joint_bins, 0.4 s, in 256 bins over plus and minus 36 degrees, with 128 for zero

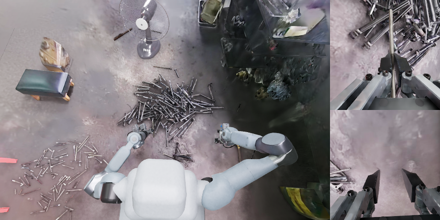R joints 57 36 -146 105 132 -22 16, 320 -406 203, 0 0 -100, 0 -100 0, 36. L joints 68 -58 -5 -111 -100 26 -53, 406 103 184, 44 -33 -84, 34 -80 49, 6. Camera 56 -19 1564, 36 2 -93, 4 -100 -1

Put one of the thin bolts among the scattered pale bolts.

128 128 128 128 128 128 128 91 186 133 51 131 136 135 124 0
